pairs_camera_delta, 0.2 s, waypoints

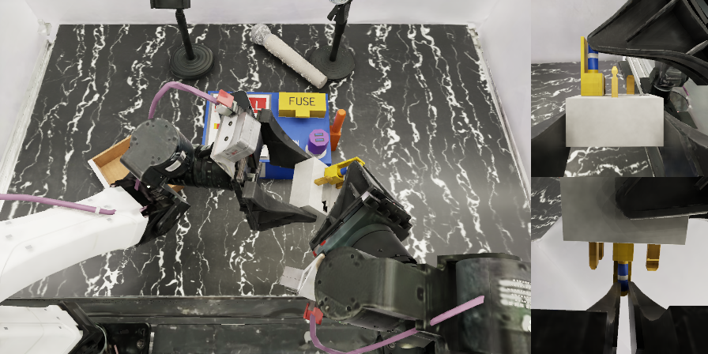R 113 -1 455, -24 -54 81, -74 -44 -51, 8. L 60 16 490, 98 10 -19, -18 86 -47, 72. Camera 717, 0 -42 -91

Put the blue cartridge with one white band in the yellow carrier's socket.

R: position x=-2 y=+1 z=+2 rotation rx=-0.3 ry=+0.7 rz=-0.4 grip=-8 | L: position x=-1 y=+0 z=+0 rotation rx=+0.0 ry=+0.2 rz=+0.1 grip=-41
